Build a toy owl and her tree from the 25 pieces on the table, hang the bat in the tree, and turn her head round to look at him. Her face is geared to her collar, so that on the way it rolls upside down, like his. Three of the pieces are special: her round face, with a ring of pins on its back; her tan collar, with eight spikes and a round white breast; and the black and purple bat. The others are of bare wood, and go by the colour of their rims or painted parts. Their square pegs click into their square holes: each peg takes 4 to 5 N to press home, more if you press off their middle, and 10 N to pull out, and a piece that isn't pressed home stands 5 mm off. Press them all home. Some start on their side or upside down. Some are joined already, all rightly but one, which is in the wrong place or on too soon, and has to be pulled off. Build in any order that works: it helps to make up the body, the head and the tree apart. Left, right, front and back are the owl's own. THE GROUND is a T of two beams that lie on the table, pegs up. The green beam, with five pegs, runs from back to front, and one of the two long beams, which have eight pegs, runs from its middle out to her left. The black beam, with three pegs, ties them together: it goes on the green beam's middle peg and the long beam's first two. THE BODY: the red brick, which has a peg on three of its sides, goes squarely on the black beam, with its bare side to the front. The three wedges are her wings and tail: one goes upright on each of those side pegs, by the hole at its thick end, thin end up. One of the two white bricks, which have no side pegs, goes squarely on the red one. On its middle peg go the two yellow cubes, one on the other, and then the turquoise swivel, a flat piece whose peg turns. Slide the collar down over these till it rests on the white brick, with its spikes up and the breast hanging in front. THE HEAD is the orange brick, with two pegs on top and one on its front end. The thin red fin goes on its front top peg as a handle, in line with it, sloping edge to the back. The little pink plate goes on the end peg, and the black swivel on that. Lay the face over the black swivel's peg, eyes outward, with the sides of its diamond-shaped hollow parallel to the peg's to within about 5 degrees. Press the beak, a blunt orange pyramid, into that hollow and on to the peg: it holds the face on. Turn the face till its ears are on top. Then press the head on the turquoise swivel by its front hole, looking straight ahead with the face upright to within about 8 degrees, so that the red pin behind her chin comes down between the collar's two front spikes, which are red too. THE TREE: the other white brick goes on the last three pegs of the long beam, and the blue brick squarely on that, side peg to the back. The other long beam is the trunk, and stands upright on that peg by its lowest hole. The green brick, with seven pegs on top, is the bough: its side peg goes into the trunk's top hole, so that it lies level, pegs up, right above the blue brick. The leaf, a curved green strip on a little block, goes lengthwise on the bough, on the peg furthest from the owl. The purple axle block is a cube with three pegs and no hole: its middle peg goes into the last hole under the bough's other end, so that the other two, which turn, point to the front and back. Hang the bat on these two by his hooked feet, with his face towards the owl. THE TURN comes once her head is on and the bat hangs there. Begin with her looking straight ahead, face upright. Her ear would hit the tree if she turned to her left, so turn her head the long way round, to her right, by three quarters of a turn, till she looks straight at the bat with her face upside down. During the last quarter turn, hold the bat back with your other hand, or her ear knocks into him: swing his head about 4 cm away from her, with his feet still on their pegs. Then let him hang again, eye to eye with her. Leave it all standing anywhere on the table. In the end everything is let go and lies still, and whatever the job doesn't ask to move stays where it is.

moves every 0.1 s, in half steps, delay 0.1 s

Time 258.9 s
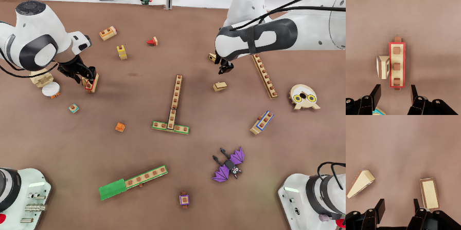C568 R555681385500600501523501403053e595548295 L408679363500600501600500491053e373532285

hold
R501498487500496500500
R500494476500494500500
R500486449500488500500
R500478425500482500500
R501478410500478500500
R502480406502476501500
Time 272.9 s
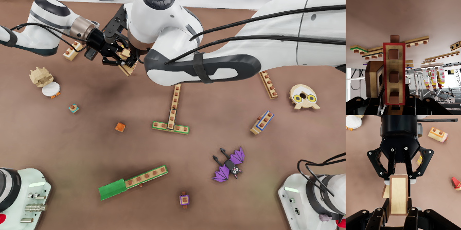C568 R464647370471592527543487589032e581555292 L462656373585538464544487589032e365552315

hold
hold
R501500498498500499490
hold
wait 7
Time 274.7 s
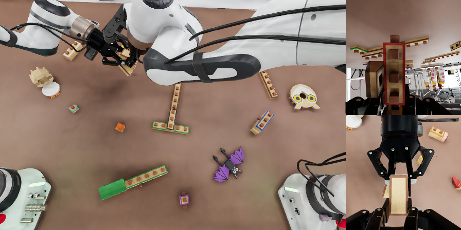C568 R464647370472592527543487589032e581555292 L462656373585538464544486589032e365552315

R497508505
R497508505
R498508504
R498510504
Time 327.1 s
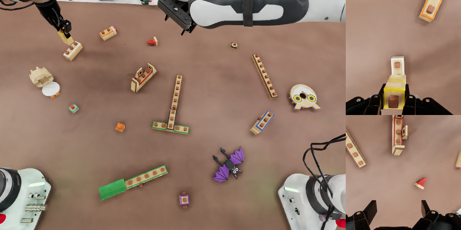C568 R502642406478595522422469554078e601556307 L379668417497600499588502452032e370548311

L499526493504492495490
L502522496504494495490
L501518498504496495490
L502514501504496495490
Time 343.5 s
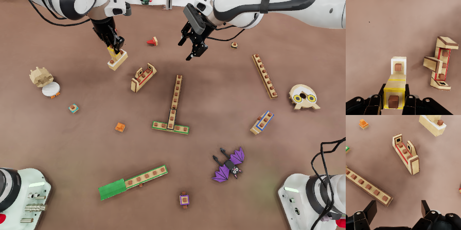C568 R512666394449584480460497592078e616566319 L442661390502600499583498444032e385542299

R495504502 L635448440505510503490
L616462451505508503490
L599478463505508503490
L569498480505504503490
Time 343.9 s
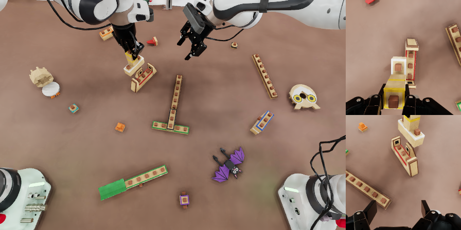C568 R511667394448583479461498592078e616567320 L461656380501600499580498440032e390542297

R503496499 L545514493505502503490
R504498497 L526518501
R505498498 L517512506
R505498498 L516502508507500499490
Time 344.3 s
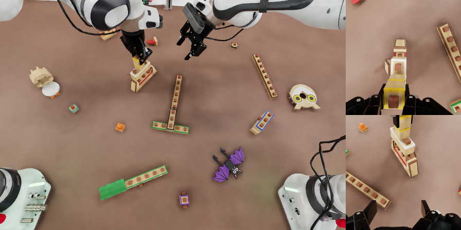C568 R511667394447582479461498592078e616567320 L467660377500600498579499439032e393544298

R505498498 L518492509508500497490
R505498498 L518486509508500497490
R505498498 L516484508508500497490
R505498498 L514482507507502499490
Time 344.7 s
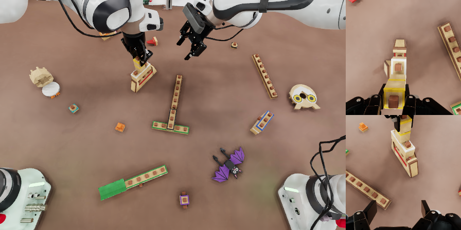C568 R511667394447582479460497592078e616567320 L467662377500600498579499439032e393545298

R505500498 L514482507507502499490
R505500498 L514484507507500499490
R504502497 L514484504507500499490
R504502497 L511488501
R504504497 L505492498
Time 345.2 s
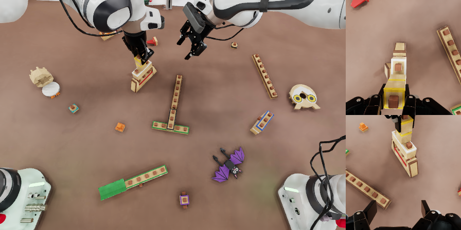C568 R511666394447583479460497592078e616567320 L468660379500600500579500439032e394545298

R504504497 L499494497
R503502499 L496496498
L495496497
L495496497
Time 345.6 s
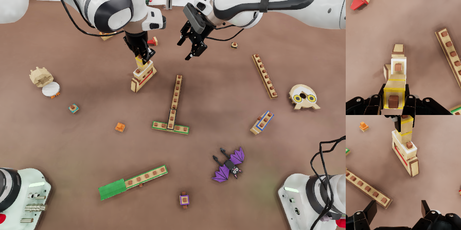C568 R511667394448583479460498592078e616567320 L469660378500600501579501439032e394545298

L495496497
L495498497
L495500497
L493500497
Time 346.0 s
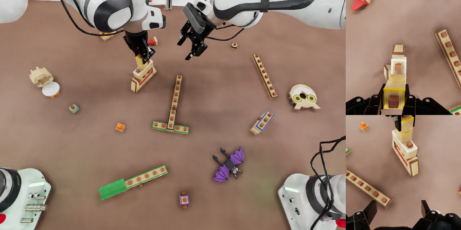C568 R511666394448583479460498592078e616567320 L470659379500600502579501439032e394544298

L493502497
L493502497
L495502497
hold
hold
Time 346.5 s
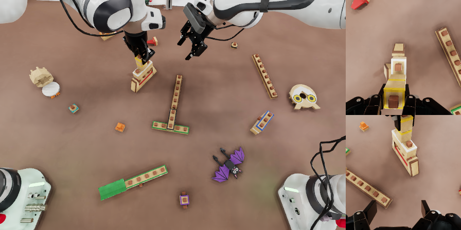C568 R511667394448583479460498592078e616567320 L469660378500600501579501439032e394544298

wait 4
L503504499
L503508499504500502490
L503510499
L504512497
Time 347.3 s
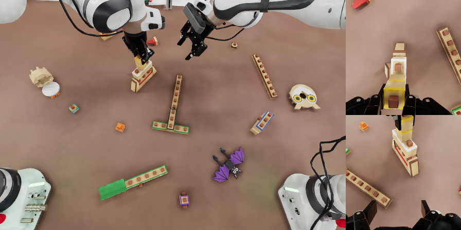C568 R511667394448583479460498592078e616567320 L468660378500600502579502439032e393544298

L505510498
L505510498
L504506500
L506506501
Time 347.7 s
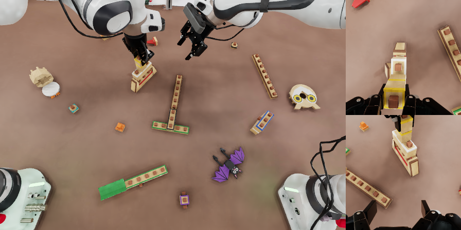C568 R511667394448583479460498592078e616567320 L468661378499600502579502439032e394544298

L506504501
L506504501
L506504501
L504504502
L503504504
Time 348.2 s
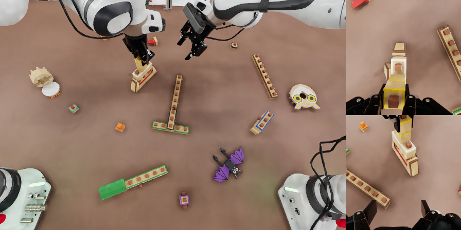C568 R511667394448583480460497592078e616567320 L469661378499600503579502439032e394544297

L501504503
L501504503
L501504503
L502504501
L502504501
L502504501
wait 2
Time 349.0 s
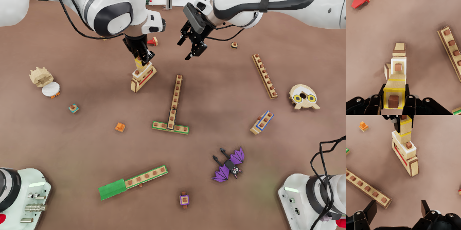C568 R511667394448583480460497592078e616567320 L469662378499600503579503439032e394544297

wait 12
L502500501
L503504499
L503506499
L503506499
L503510499
L503512499
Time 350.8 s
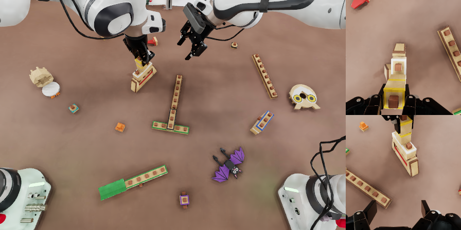C568 R511667394448583480460497592078e616567320 L469662378499600503579503439032e394544298

L503514499
L502516496
L500518496
L500518496
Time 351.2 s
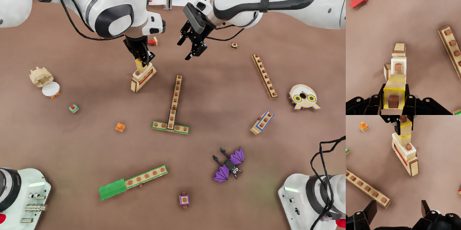C568 R511667394448583480460497592078e616567320 L469663378499600503579503439032e394545298

L500516496
L498512495
L498508495
L498504495
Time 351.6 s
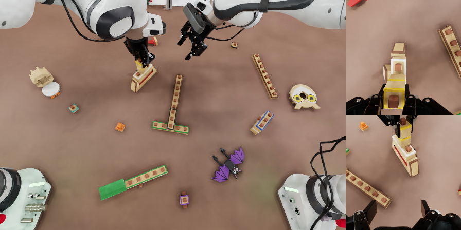C568 R511667394448583480460497592078e616567320 L469665378499600503579502439032e395545299

L498504495
L498504495
L498504495
L498502495
L497500496
L497498496
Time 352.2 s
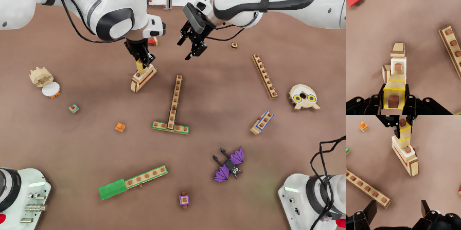C568 R511667394448583480460497592078e616567320 L469666378499600503579502439032e395545299

L496498498
L496498498
L496498498
L496498498
L496498498
L496498498
L496498498
L496498498
L496498498
L496498498
L496496498
L496496498
L496498498
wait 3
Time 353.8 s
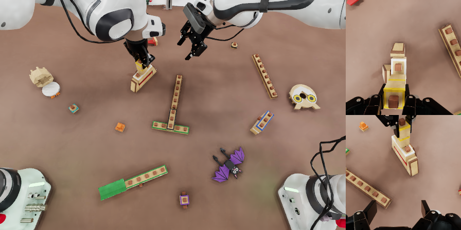C568 R511667394448583480460498592078e616567320 L469665377499600503579503439032e395545298

L502502505
L503504508
L504506506
L504508506
L503508508
L499510511
L499510511
L500512509
L503512508
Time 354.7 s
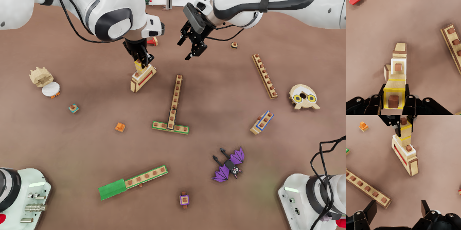C568 R511667394448583480460498592078e616567320 L468666378499600503579503439032e394545299

L504512506
L506512507
L506512507
L506512507
L506512507
L506510507
L506506505
L506500505
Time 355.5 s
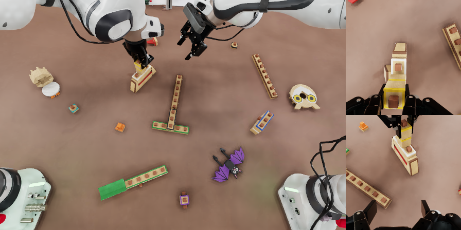C568 R511667394448583480460497592078e616567320 L467667378499600503579503439032e395546299

L506496505
L506492505
L506492505
L505494503
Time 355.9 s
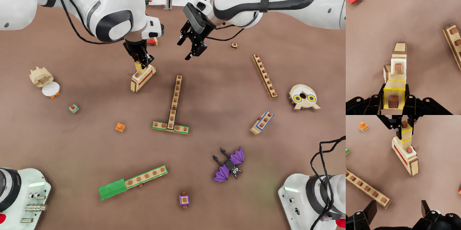C568 R511667394448583480460497592078e616567320 L468667378499600503580503439032e395546300

hold
hold
hold
L500502496
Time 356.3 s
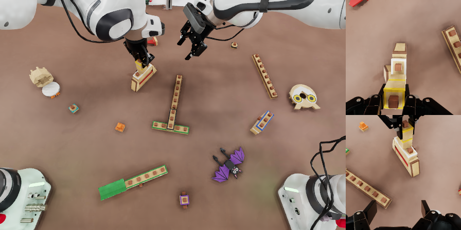C568 R511667394448583480460497592078e616567320 L468667379499600504579503439032e395546300

L500502496
L500502496
L500502496
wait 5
L496498503
L497498505
L497498505
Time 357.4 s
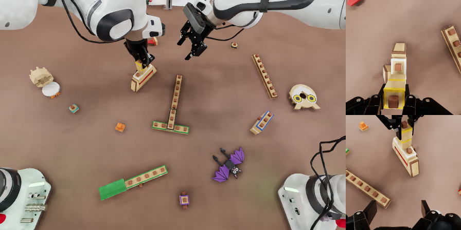C568 R511667394448583480460497592078e616567320 L468667379499600503579503439032e395546300

L500500504
L500500504
hold
hold
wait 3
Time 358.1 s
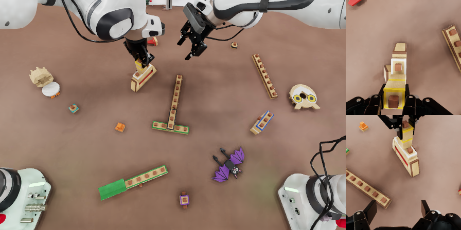C568 R511667394448583480460497592078e616567320 L468667379499600503579503439032e395546300

L504502502
L504504502
L504504502
L503506499
L503506499
L503506499
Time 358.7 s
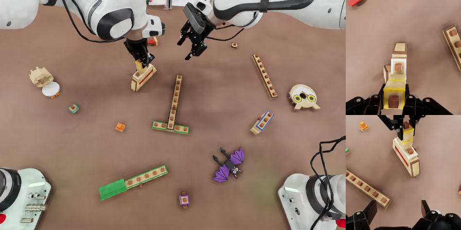C568 R511667394448583480460497592078e616567320 L468667379499600503579502439032e395547300

L503508499
L503508499
L501510498
L501510498
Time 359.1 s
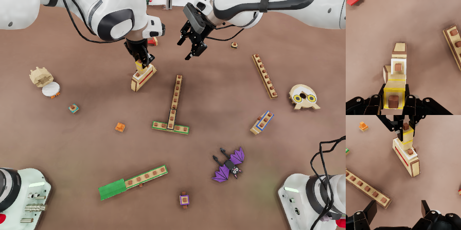C568 R511667394448583480460497592078e616567320 L468668379499600502579502439032e395547301

L501510498
L501508498
L501508498
L501506498
L501506498
L501506498
L501504498
L501504498
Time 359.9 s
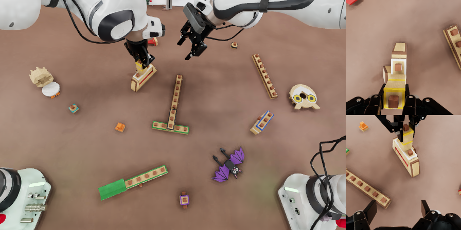C568 R511667394448583480460497592078e616567320 L468669379499600502579502439032e395547301

L501504498
L499504497
L499510497499500502490
L499516497
L498522495
L496530494496500503490
L495536491
L494544489
L493550488495500502490
L493554486494500504490
L492558485494500504490
L491562482492500503490
